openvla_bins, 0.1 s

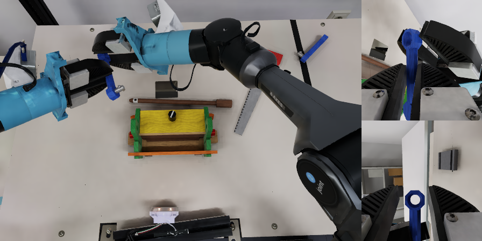R -152 -136 513, -91 -5 41, 38 29 88, 38. L -147 -91 495, 69 -43 58, 34 -52 -79, 13. Camera 619, 0 -34 -94

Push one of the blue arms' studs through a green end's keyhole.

136 129 124 128 128 128 101 128 128 128 128 128 128 0
